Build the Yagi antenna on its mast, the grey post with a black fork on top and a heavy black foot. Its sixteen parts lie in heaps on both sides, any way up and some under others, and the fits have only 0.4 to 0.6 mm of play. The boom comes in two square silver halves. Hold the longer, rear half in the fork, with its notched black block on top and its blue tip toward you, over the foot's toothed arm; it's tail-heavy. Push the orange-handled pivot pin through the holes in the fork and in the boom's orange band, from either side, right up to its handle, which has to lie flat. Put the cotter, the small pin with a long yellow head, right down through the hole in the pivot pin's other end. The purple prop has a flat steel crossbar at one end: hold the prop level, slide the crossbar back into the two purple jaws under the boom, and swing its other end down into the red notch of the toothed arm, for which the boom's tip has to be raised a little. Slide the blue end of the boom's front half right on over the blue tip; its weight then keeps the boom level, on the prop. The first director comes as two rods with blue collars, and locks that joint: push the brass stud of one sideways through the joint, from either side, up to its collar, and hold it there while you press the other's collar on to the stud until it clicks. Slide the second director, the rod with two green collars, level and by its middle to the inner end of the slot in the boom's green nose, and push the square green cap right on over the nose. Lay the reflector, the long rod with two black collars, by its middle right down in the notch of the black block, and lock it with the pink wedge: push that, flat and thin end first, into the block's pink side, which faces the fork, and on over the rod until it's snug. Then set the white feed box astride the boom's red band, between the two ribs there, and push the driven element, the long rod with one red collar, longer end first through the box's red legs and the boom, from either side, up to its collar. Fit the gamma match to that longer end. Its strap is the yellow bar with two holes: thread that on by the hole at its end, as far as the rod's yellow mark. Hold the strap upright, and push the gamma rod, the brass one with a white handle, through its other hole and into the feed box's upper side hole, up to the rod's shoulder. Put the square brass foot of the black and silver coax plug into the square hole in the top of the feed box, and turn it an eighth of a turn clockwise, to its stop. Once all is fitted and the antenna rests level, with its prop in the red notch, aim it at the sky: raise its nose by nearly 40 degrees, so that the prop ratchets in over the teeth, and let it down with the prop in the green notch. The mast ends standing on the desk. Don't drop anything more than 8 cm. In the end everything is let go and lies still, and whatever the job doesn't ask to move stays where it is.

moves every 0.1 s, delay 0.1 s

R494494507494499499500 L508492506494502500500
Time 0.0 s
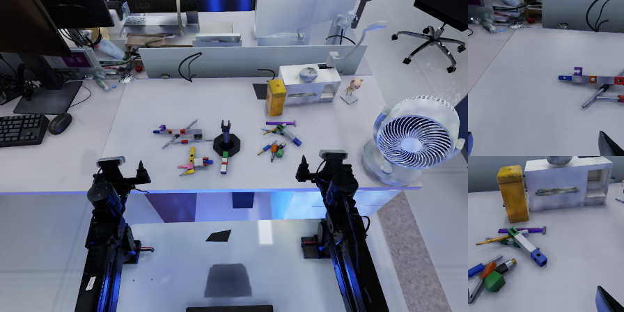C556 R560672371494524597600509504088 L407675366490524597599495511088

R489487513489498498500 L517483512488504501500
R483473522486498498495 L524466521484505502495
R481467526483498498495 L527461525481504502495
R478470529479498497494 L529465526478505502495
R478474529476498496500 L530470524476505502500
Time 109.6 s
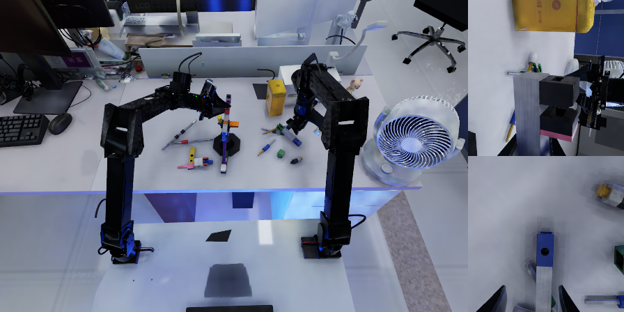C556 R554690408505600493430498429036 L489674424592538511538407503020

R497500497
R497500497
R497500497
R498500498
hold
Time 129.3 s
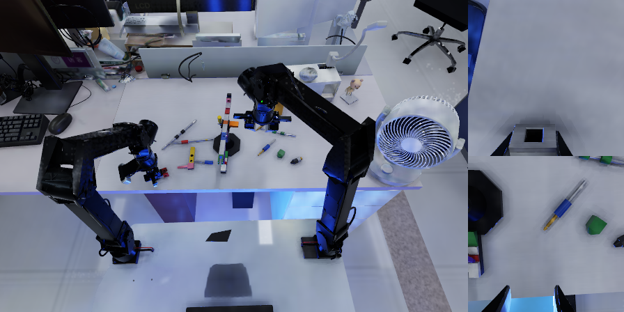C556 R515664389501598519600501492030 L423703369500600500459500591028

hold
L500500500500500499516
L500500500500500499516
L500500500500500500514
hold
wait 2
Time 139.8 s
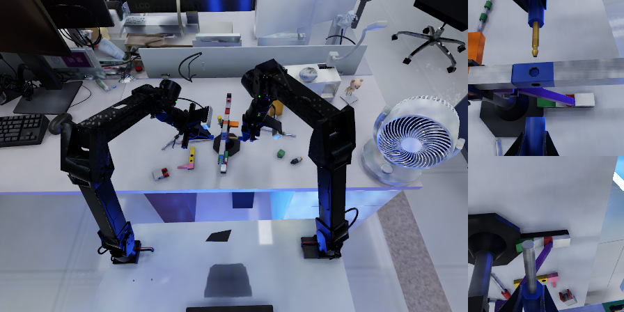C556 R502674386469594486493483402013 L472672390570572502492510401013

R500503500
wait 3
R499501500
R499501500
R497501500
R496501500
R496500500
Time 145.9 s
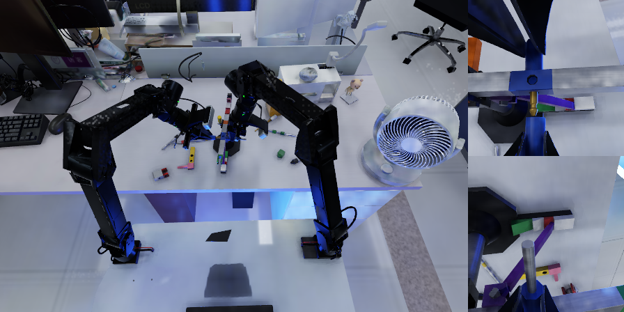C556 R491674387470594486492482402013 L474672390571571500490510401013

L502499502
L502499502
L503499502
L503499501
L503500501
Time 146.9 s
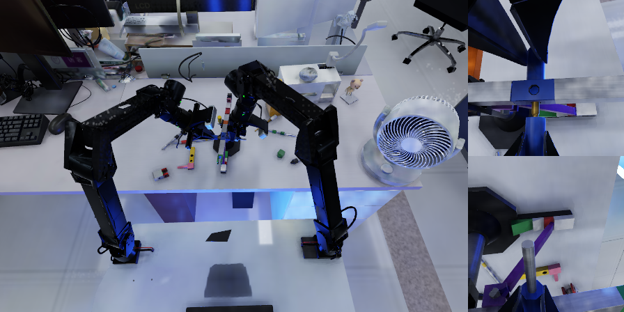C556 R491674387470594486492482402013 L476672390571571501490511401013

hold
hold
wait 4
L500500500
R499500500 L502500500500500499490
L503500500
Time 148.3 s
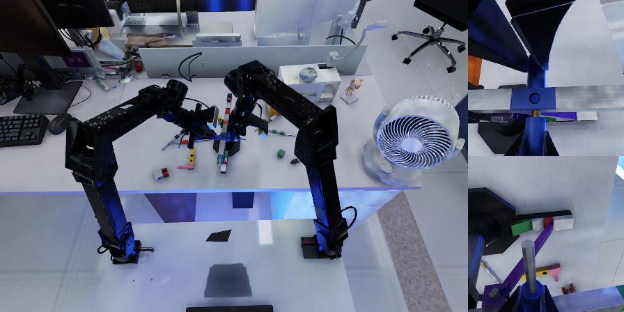C556 R491674387471594485491482402013 L478672390571571501491510401013

L504499500
hold
hold
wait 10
R499499500500500500516 L501500500499500499516
R499499500500500500516 L501500500499500499516
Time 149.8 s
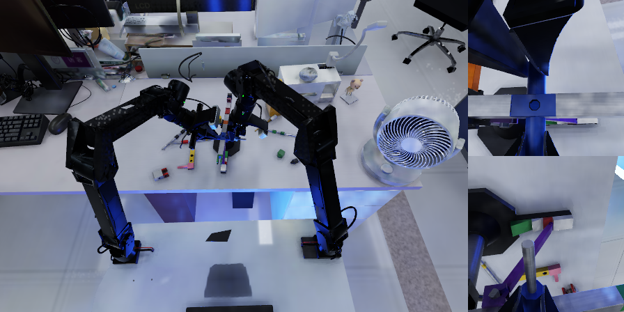C556 R491674387471594485491481402015 L479672390571570501491510401015

R500499500501500500513 L501500500499500499513
R508499497499500497500 L497502499
R509499497499500496500 L497502499
R507498498 L498502499
R504499499 L498502499
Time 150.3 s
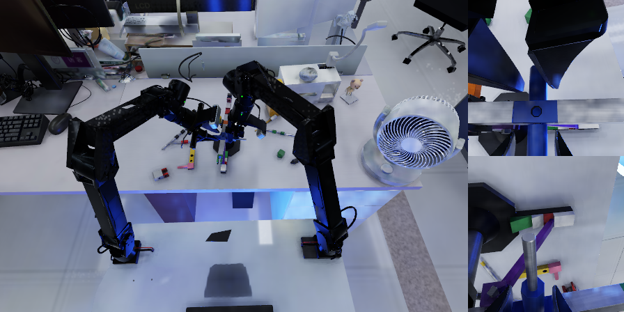C556 R490674387471594485491481402028 L480671390572569500491510401028

R502499500 L498502499
L498501500
R504488502 L492496500
R507477503 L486490501
R515481505504489501500 L478482494
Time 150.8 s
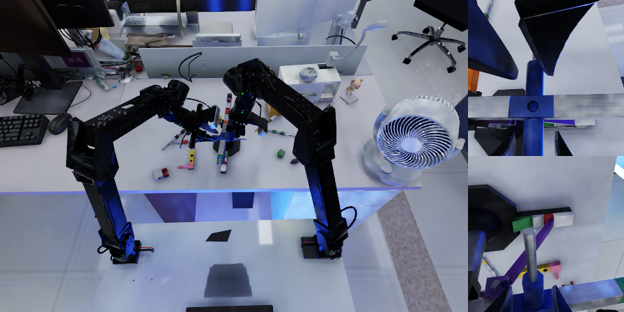C556 R491669388470595487491483402028 L477671390571570499492507401028

R521493506507478500500 L474476486
R523501508510469500500 L474479476
R523503509513465500500 L477487469
R522506507513463500500 L483491472
R522507508513463500500 L487492478
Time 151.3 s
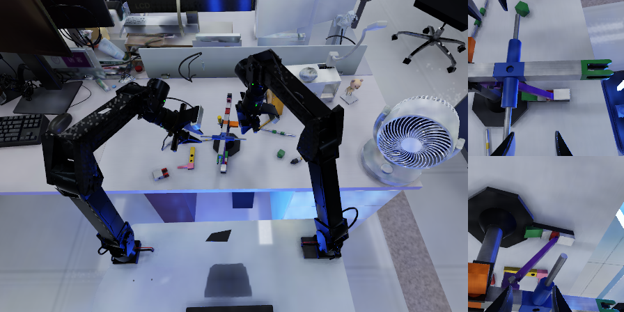C556 R502668392475596488533497406028 L466663380571571500492508401028

R522508508512462500500 L494495487
R522508508512462500500 L499497494
R522508507511462500505 L501498498
R522507507511462499505 L501498498
R522507508510461499500 L501499498
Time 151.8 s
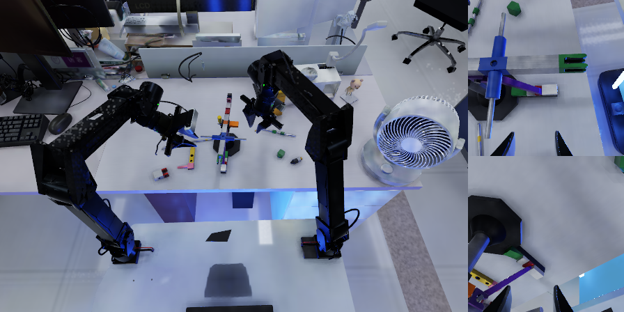C556 R513672395481598491578510438031 L464662378571570500492509401028

R521508508510461499500 L501499498
R520510510509461498500 L501499499
R519510512509461498500
R518513515508461498500
R518516517507461497500
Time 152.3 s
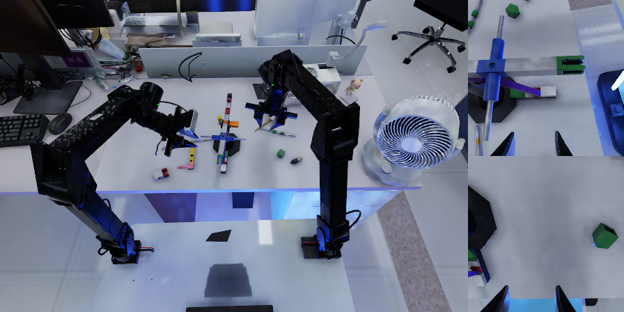C556 R522675400487599495599513493032 L464662377572570500491509401028

R518518519506461497500
R518517520505461497500
R517516520505461497500
R518517519505461496500
R518517518504460496500
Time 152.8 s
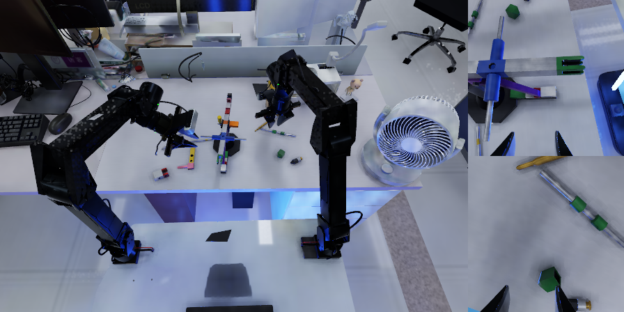C556 R531682409494600497586507550032 L464662377572570500491509401028

R518517518503460496500
R519517517502461497500
R519517516502462497500
R518515514501466497500
R514513512501470497500
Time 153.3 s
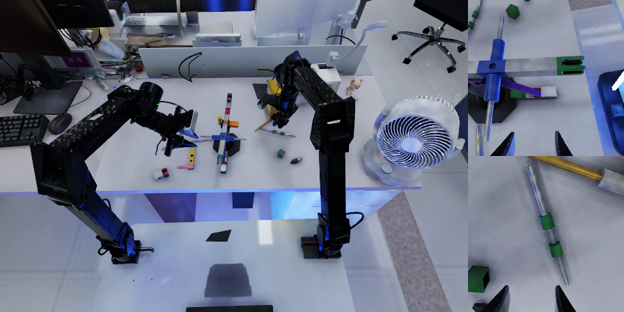C556 R539688415501600498550501586032 L464662377572570500491509401028

R507509507500482499500
R502505504500492500500
R499503502
R498503501
R498503501
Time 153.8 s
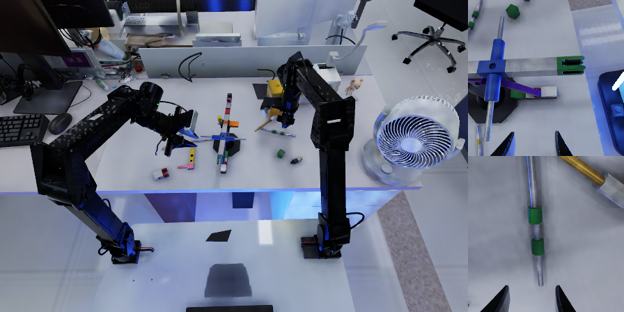C556 R542690418503600499532500595032 L464662377572570500491509401028

R498503501
R499503501
R499501501
hold
hold
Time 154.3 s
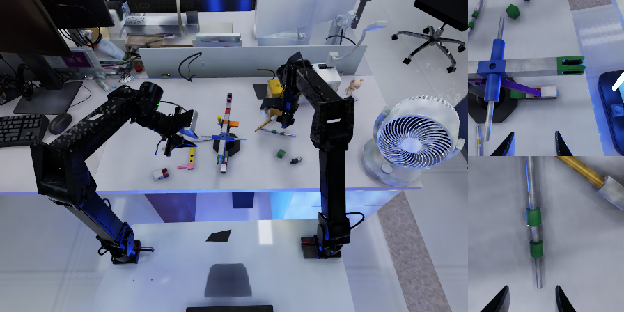C556 R542691418503600499531500595032 L464662377572570500491509401028

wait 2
R499513499500498500500
R499525499500496501500
R499530500501496501500
R500528503502497501500
R500523503
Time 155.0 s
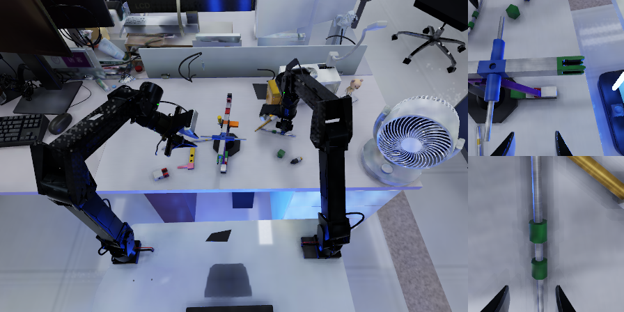C556 R541701417502600499527501596032 L464662377572570500491509401028

R501518502
R501509502500501500468
R501504501500501500468
R501501501500501500480
R501500500500500500488
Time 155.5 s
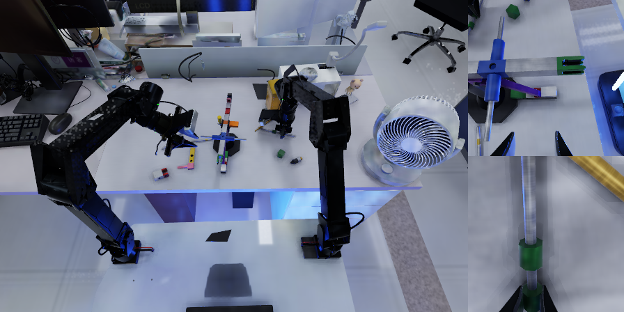C556 R541705418502600499527500596012 L464662377572570500491509401028

R501500500500500500488
R501500500500501500488
R501488500
R501475500
R500466500
R500463499
R501476498
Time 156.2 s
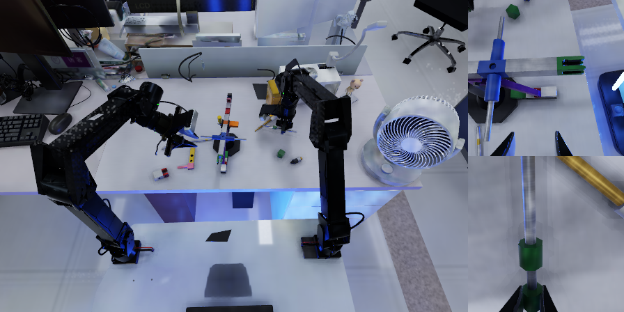C556 R541696418502600499527500596012 L464662377572570500491509401028

R501489497
R500496497
R500497499
R500497499
R500497500
R500497500
R500498500
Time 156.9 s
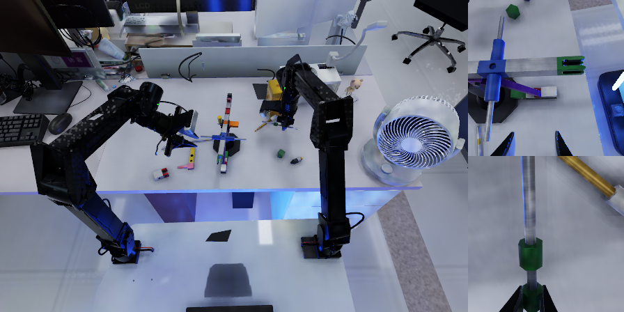C556 R541694418502600498527501596012 L464662377572570500491509401028

R500498500
hold
hold
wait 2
R503487491 L495500490500495494500
R506474483500499500490 L490501480499491487500
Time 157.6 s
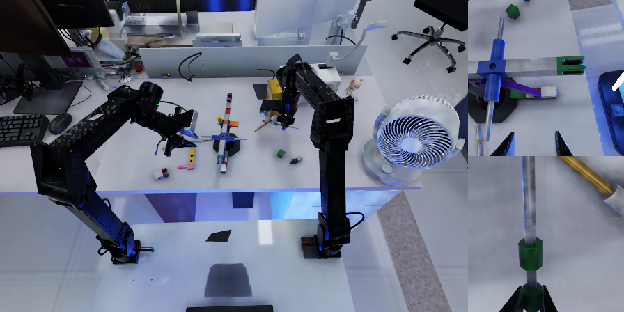C556 R541692417502600499527501596012 L463663376573568501493509401028

R508459472 L486499473498486480500
R510455466500498500490 L486499472497485476500
R510455459500497499490 L486498471497485476500
R510458457500497499490 L486498472498486476500
R498464455499497499490 L488498476498488480500
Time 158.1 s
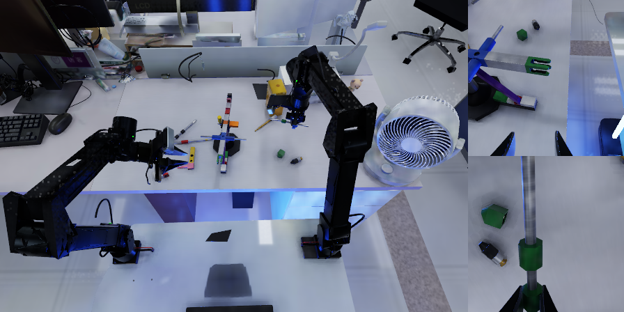C556 R546670401501600501526498597012 L456664360589540519519504402028

R486470455499496499490 L491498481498490483500
R468479458499495499490 L495498491499495490500
R458485462499497499490 L499498499499498496500
R455490462499497499490 L500498502
R458490459500498499490
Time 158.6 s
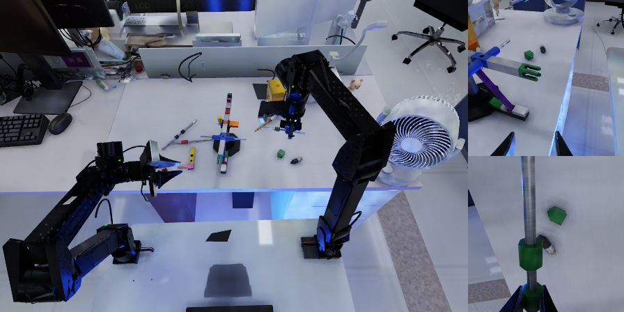C556 R531659381501600502518498598012 L454663355592527527528500404028

R463489456501498499490
R466489454501499499490
R465495456501499499490
R463500458501498499490
R457515478
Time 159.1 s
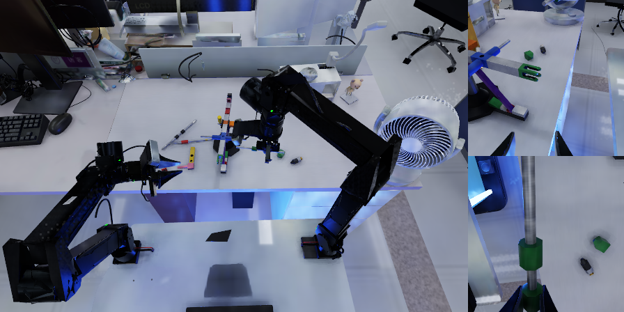C556 R513655359500600503511497599012 L454663355592527527528499404028

R453527497501500500490
R449537508502500500490
R449538507
R455535503502499501490
R462531502
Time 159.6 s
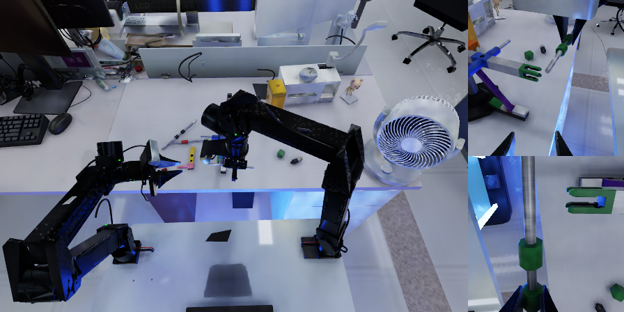C556 R491670356500600503509497600013 L454663355592527527528499404028

R477519509
R489511517
R497503515
R498502507
R498502501
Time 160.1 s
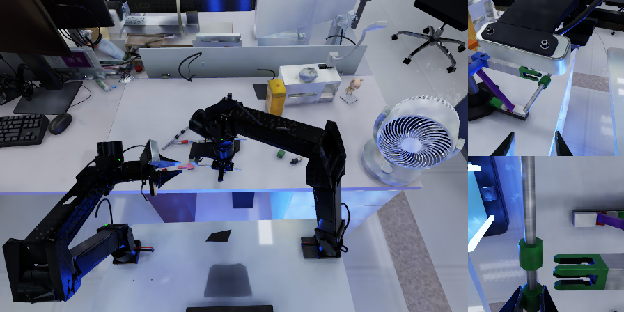C556 R486674360499600504511496599013 L454663355592527527529499404028

R498502501
R499503501
R499503501
R499502501
hold
hold
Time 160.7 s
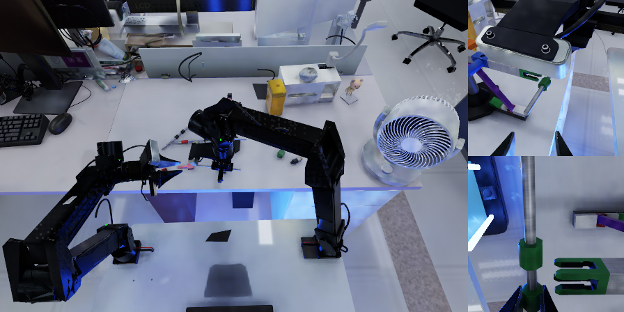C556 R486675360499600504510496599013 L454663355592527527529499404028

hold
hold
R500499501
R499499501
R500499503
R501500503
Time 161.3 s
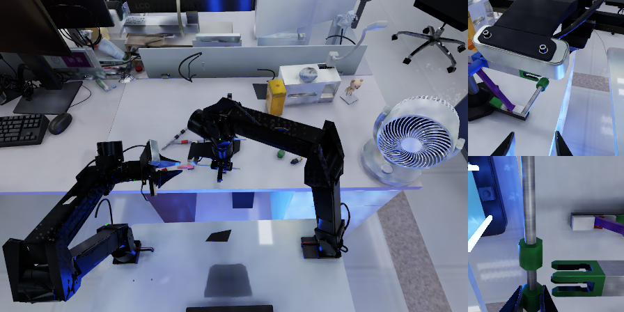C556 R485675360499600505509495599013 L454663355592527527529499404028

R502500504
R501500504
R501500504
R501500504
R501500505
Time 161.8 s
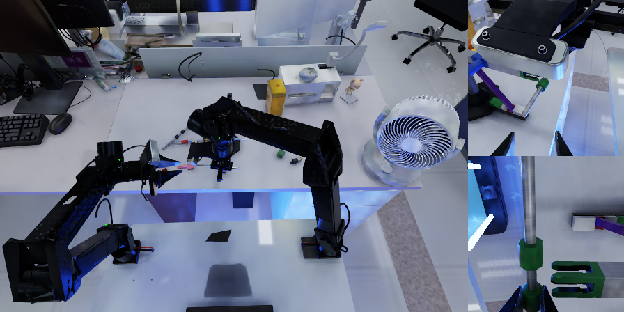C556 R485675360499600504509496600013 L454663355592527527529499404028

R501500505
R501500506
R502500507
R502500507
R502500508
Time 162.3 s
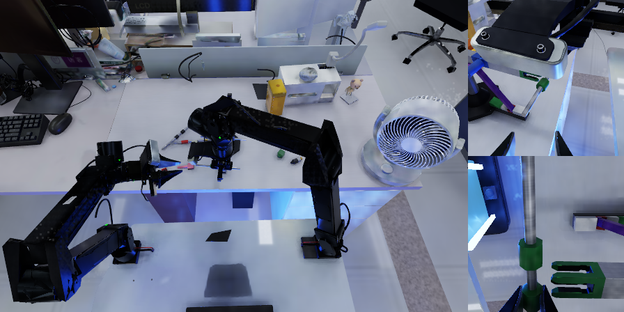C556 R485675360499600502509498600013 L454663355592527527529499404028

R502500510
R502500511
R502500512503501500490
R502500513504501500490
R502500513505501499490
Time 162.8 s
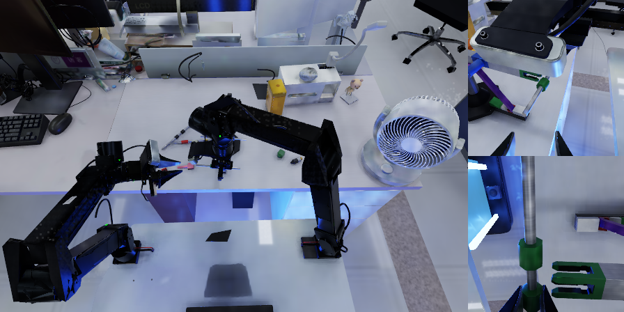C556 R485675360498600500508500600013 L454663355592527527529499404028

R502500513505501499490
R502500513505502499490
R502500513505502499490
R502500513505502499490
R502500512505501499490
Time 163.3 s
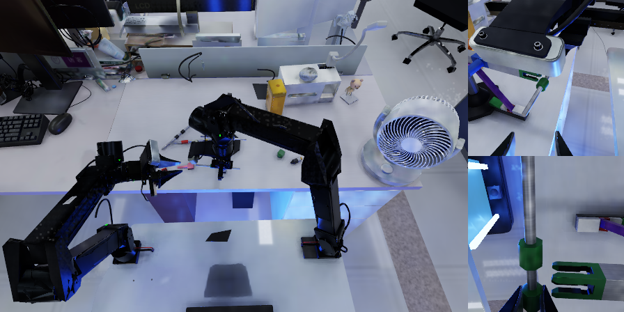C556 R485675361498600500508500600013 L454663355592527527529499404028

R502500510505501499490
R501500509504501499490
R502500507503501499490
R501500504
R501500502
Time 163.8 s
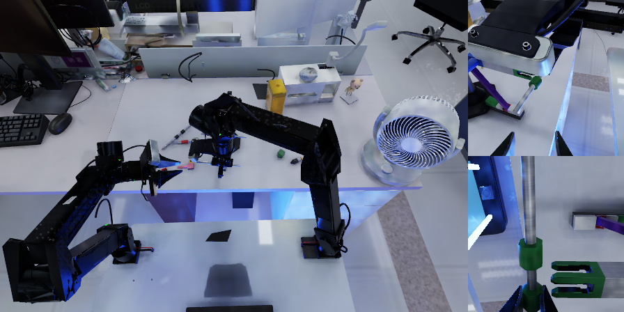C556 R485675364499600504509496600013 L454663355592527527529499404028

hold
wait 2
R500499500
R501499500500500499490
hold
hold
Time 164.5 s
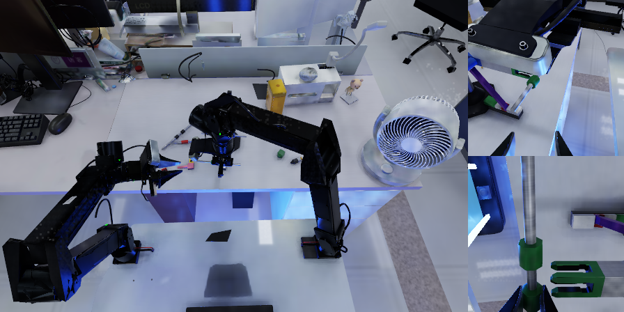C556 R485675364500600504509496600013 L454663355592527527529499404028

hold
hold
R501500500
R501499501
R501499502
R501499503
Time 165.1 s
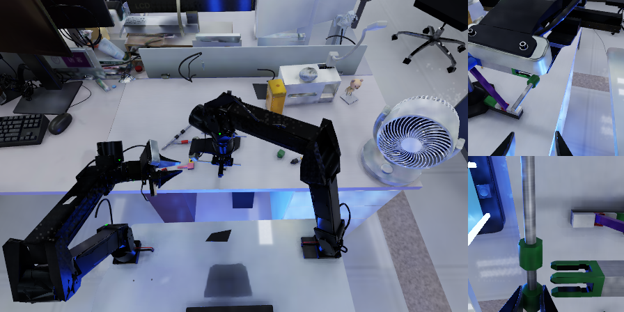C556 R486674364500600504509496600013 L454663355592527527529499404028

R501500504
R500500503
R499500502
R499500501
R499500502
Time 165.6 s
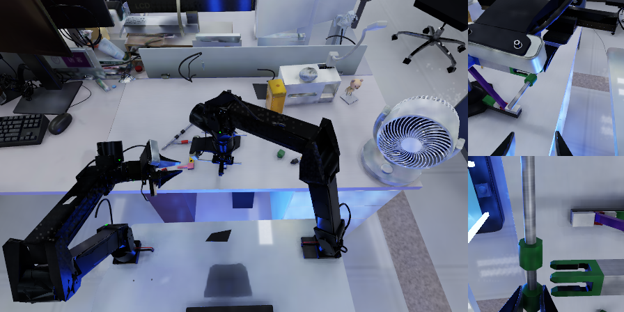C556 R486674365501600504509496599013 L454663355592527527529499404028

R499500502
R499500502
R499500502
R499500503
R499500503
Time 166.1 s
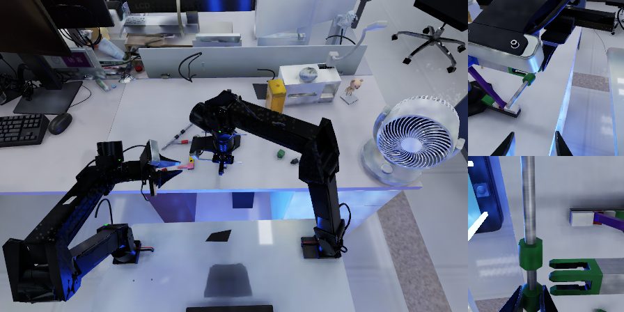C556 R487674370502599510511490599013 L454663355592527527529499404028

R496501490493498502490
R494501485492497502490
R495501484492497502490
R495501483492497502490
R495501483492497503490
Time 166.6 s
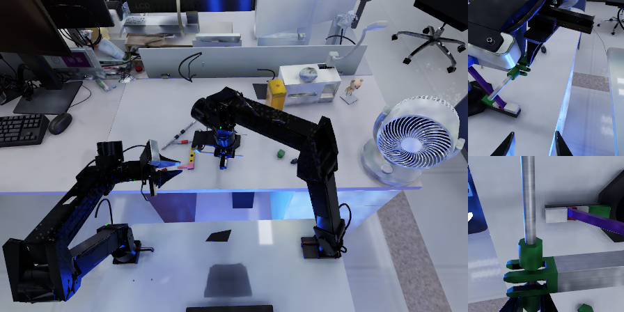C556 R488674372503599512511488599013 L454663355592527527529499404028

R495501482492498503490
R494501482492498503490
R494501481492498503490
R494501482492498503490
R496500486494498502490
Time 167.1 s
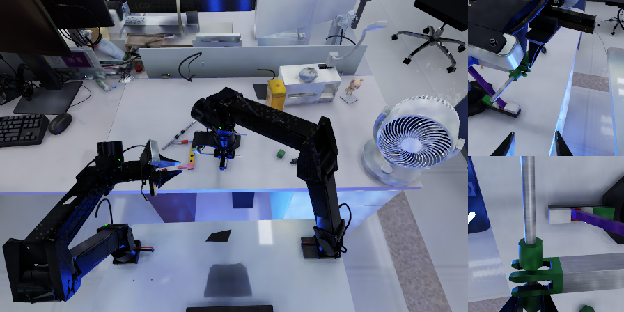C556 R487675370502600507510492599013 L454663355592527527529499404028

R498499493497499501490
R498499497
R499499498
hold
hold
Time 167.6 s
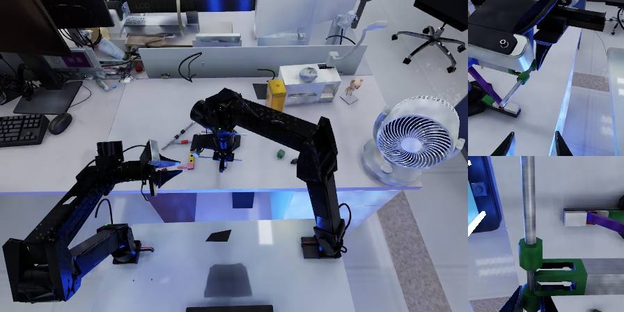C556 R486675368501600505509495599013 L454663355592527527529499404028

hold
R499500498
R499500496
R500500494
R500501494500499499490
R500501497
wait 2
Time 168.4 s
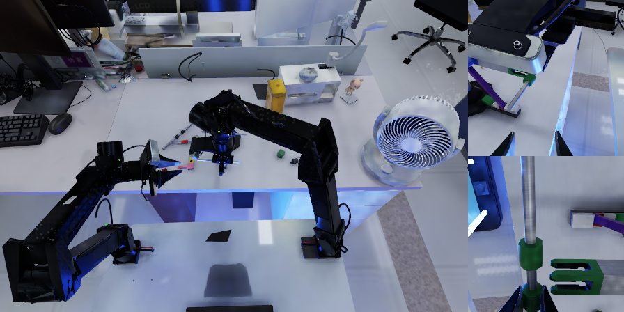C556 R486674366501600505507495600013 L454663355592527527529499404028

hold
R501501501500502500490
R501501502
R501500503
R500500504
R500500504
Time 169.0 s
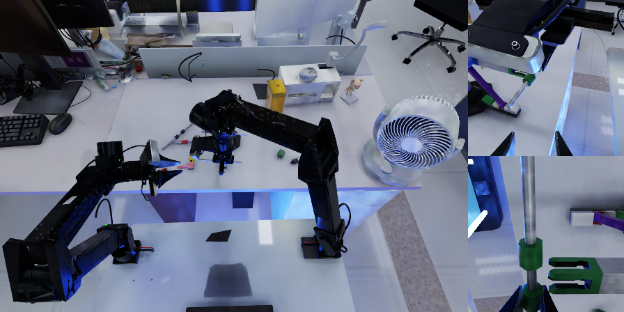C556 R486674366502600504508495600013 L454663355592527527529499404028

R499500503
R499501503
R499501502
R500502502
R500502502
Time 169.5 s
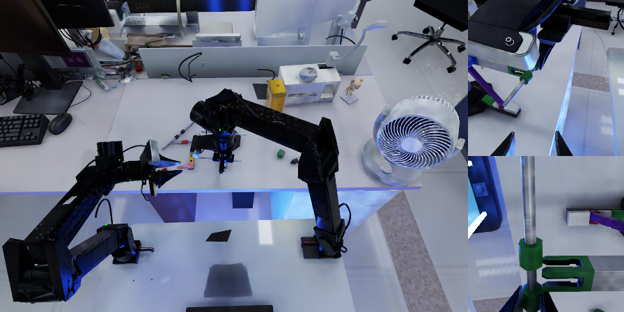C556 R486674367501600505509495599013 L454663355592527527529499404028

R500501503
R500501503
R500502503
R499502503
R499502504
R500501505
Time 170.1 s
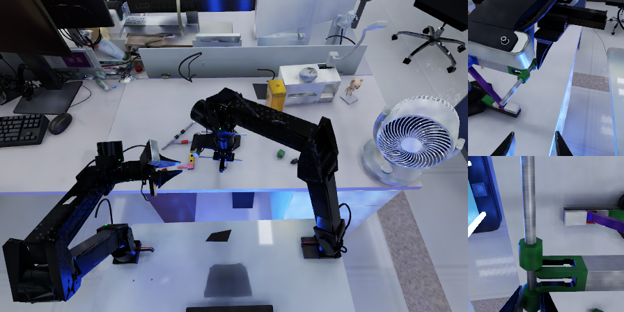C556 R487674368501600505509495599013 L454663355592527527529499404028

R500501504
R500501503
R499501502
R499501502
R499501502
R499501502
R499501501
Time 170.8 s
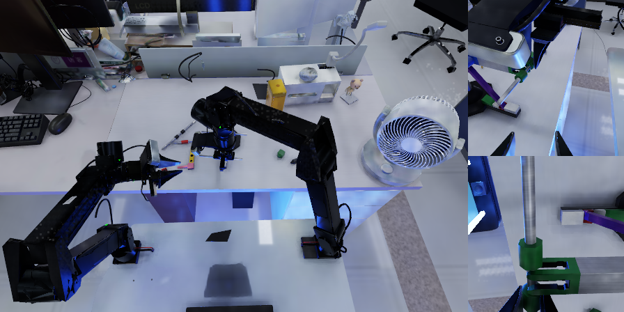C556 R487674369502600505509495599013 L454663355592527527529499404028

hold
hold
R499500503
R500500505
R501500507
R501499506
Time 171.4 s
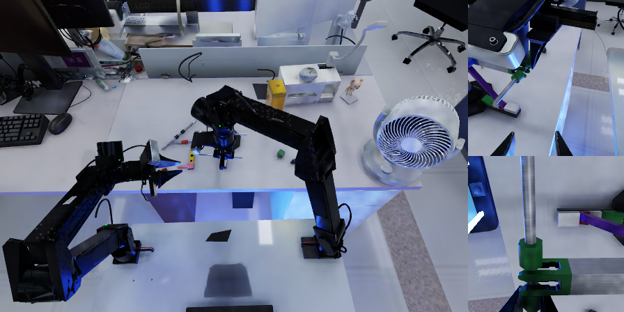C556 R487674371501600505509495599013 L454663355592527527529499404028

R502500505
R502500505
R502500506500499500490
R502499505
R501499502
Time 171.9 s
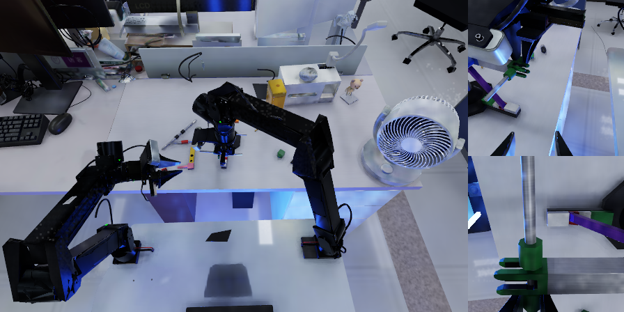C556 R487674374501600505508495600013 L454663355592527527529499404028

hold
hold
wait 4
R501500501500500499514
R501500501500500499511
R501500501500500499509
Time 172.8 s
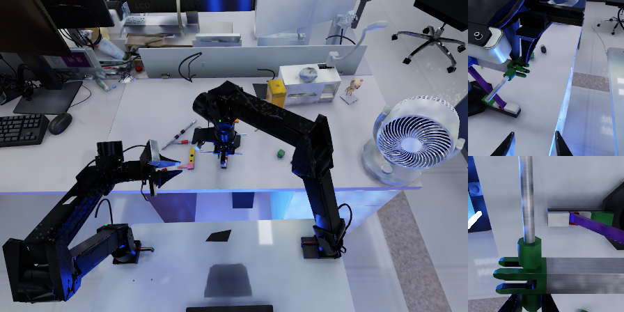C556 R487674374501600505508495600022 L454663355592527527529499404028

hold
R500501498
R500501498
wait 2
R499489499
R499477498
R515476504502510500500
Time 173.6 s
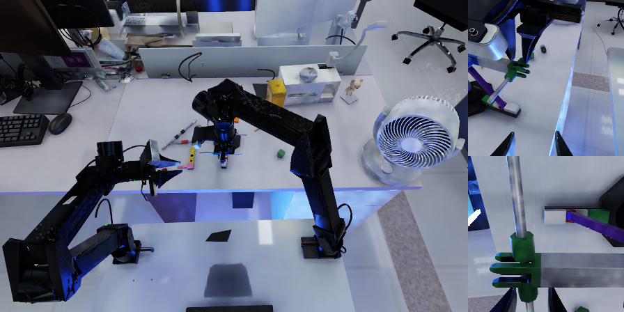C556 R487670375501600505508495600022 L454663355592527527529499404028

R532482509504521500500
R543491515506531499509
R545496518509535500509
R538505516509536501509
R532508516510536502505
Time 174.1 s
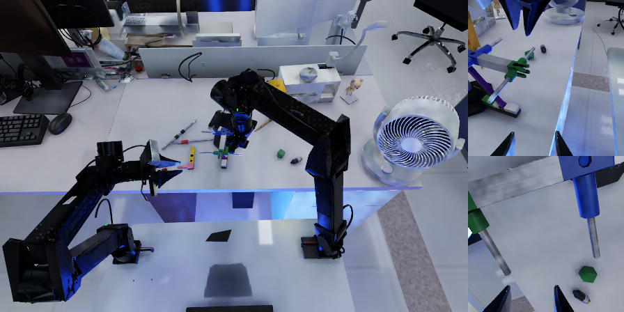C556 R504667380506599511548487587032 L454663355592527527529499404028

R527510516511536503506
R526511516512536503505
R526512515512537503506
R526512514513537504500
R526512512513536504500
